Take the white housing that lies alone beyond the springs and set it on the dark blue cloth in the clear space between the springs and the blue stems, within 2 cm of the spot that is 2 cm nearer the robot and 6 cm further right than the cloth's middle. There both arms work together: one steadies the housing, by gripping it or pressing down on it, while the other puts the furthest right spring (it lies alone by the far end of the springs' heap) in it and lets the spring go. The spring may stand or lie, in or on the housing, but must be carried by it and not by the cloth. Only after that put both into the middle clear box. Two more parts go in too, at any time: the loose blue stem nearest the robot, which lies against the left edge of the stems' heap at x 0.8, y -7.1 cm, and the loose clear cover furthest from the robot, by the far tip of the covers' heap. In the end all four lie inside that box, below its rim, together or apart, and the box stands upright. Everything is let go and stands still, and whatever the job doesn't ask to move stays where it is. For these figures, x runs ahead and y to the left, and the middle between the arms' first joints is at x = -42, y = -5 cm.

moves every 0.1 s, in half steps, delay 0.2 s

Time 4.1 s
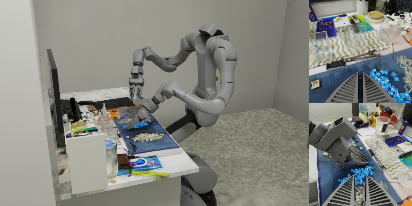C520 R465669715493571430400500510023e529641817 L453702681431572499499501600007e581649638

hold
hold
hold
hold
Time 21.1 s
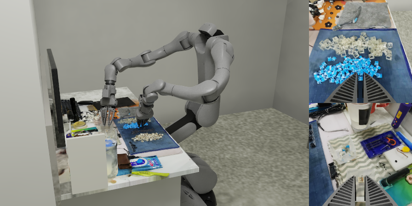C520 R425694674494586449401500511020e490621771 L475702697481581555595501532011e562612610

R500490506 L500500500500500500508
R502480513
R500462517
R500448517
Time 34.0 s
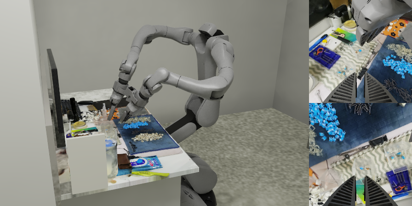C520 R430682679463593505488501401019e482574752 L452677656451577541565500576017e573605604

R509470539
R502482518e503466516
R498490506e503478503
R495490496
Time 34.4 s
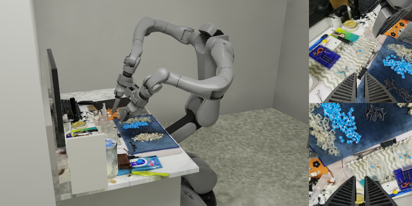C520 R434676689463593505488500401019e480564762 L452677656451577541565500576017e573605604

R497496497
R499496497
R499496497
hold
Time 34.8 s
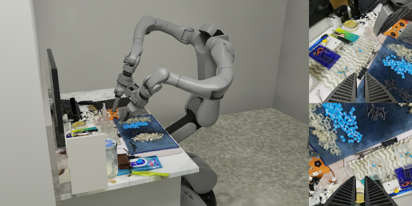C520 R434675690463593505487500401019e481562762 L452677656451577541565500576017e573605604

hold
hold
hold
hold
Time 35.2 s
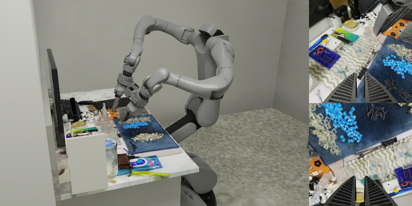C520 R434675690463593505487500401019e481562762 L452677656451577541565500576017e573605604

hold
hold
hold
hold
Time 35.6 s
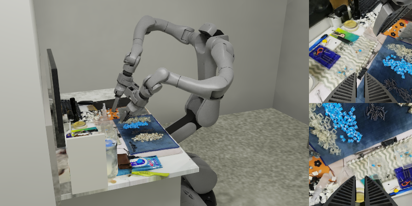C520 R434675690463593505487500401019e481562762 L452677656451577541565500576017e573605604

hold
hold
hold
hold
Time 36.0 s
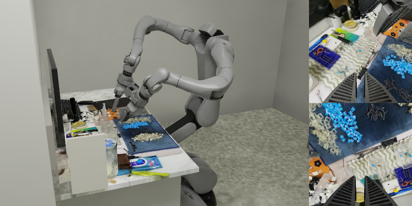C520 R434675690463593505487500401019e481562762 L452677656451577541565500576017e573605604

done
